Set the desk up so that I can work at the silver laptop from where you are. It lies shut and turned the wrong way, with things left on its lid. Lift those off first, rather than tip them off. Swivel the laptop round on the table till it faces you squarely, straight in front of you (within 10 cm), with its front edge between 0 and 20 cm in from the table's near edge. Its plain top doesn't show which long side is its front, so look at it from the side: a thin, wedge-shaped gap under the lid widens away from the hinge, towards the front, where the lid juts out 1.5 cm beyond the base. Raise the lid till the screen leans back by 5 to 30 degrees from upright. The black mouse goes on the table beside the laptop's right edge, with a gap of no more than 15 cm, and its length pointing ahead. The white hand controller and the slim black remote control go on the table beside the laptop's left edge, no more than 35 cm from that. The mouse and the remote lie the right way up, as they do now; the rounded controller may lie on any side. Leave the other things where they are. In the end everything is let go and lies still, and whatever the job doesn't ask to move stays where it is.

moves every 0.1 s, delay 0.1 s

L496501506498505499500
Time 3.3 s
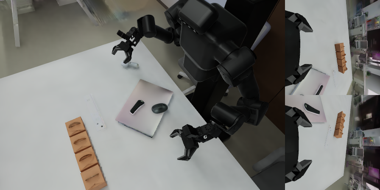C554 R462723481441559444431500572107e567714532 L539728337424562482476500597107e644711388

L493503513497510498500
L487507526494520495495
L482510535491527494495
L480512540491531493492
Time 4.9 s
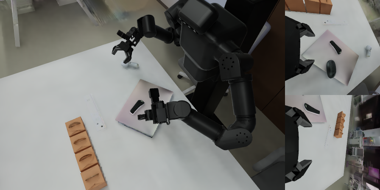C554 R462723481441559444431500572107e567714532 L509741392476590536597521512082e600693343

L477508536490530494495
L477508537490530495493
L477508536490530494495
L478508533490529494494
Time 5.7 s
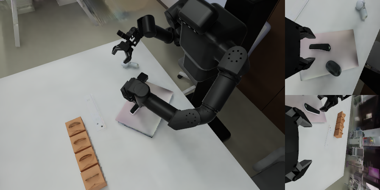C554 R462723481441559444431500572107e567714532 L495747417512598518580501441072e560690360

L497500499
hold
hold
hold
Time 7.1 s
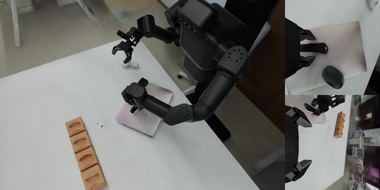C554 R462723481441559444431500572107e567714532 L496764420512598516580500440058e557691365

L502503501500501500460
L501501501500501500460
L501501501501500500462
L501501501500500500462
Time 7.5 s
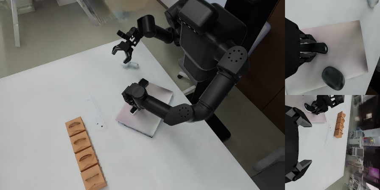C554 R462723481441559444431500572107e567714532 L496765420512598516580501439039e557691365

L501501501500500499462
L501495501
L501488501
L500474501
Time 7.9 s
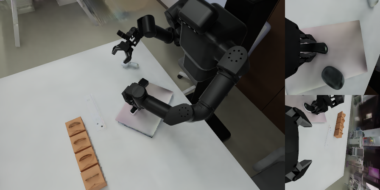C554 R462723481441559444431500572107e567714532 L497763420513598516579499439039e557691364

L498464499
L497469500
L497478500
L499489500
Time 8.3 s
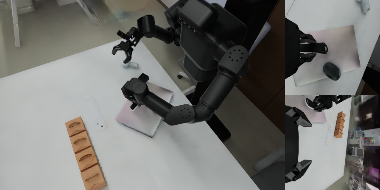C554 R462723481441559444431500572107e567714532 L497753420513598516579500439039e557688362

L498494500e498494496
L499498499e499495497
L499498499
hold
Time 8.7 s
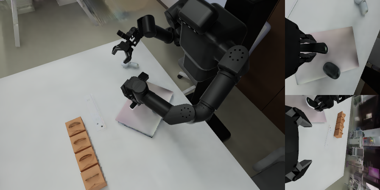C554 R462723481441559444431500572107e567714532 L496752420513598516580500439039e557687360

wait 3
R502502503500502499500 L505498491500497501490
R505505505500504498500 L510498482500494501490
R509509511501509496495 L521497466500489500490
R513513515502513495495 L529496455501486500490
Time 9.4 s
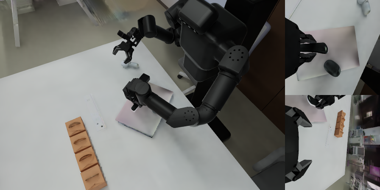C554 R463725483440561448436501577106e570714530 L501750413510598517584500446039e564687354

R515514515501513495493 L536497450501484500490
R517515513501513494500e520498490 L540498453501484500490
R517515515501514494494e518498491 L545500457500484500490
R516513517501513494500 L547501458500484500490
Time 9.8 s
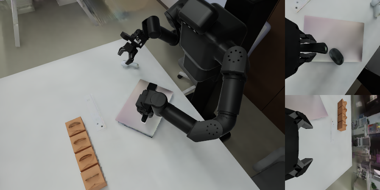C554 R469731490436566462452504588099e577714525 L516749393505598519595501468039e585684340

R516514518501514494494 L548502460501484499490
R514514517502514495500 L548502459500484499490
R516515517502514494494 L549502459500484500490
R515515521502514494500 L549502459500484500490
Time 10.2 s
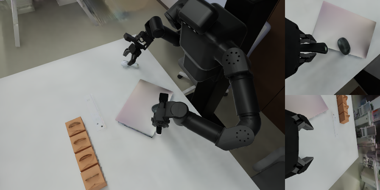C554 R476737495435572475470506595093e584712523 L535750376500598521600502491039e609675332

R515516524502514494494 L549503458500483499490
R515516523502514494500 L549503458500483499490
R516516522502514494495 L547508459500484499490
R516516520502514494500 L545512460499484499490
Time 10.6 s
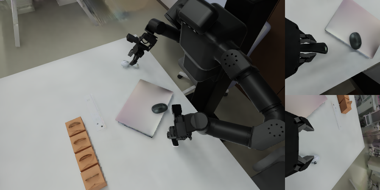C554 R482743503438577489490506599086e589709527 L553751360495598521599502515039e628661331

R516517519502514493494 L542520462500483498490
R517517518502514493495 L540526463500483498490
R517517516501513494494e512488510 L537530465500484499490
R518517515501513494500e511488510 L536532468500485499490
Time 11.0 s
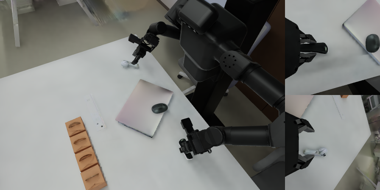C554 R487748510443582504511503599080e593705529 L567760345490598519593502537039e636652332

R517517515501512493495 L526530479500490498490
R516516512501511494500 L515528490500495498490
R510511509501509496500e504492508 L504520499
R508508505500505497500e502491514 L503514501
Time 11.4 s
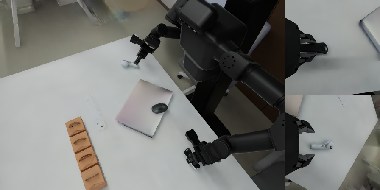C554 R493754516451586514527500596076e596702531 L574770339490598518589501546039e637653332

R504504502 L501507501500500500528
R503502500 L502503501501500500528
L502502501501500500524
L502502501500500499508
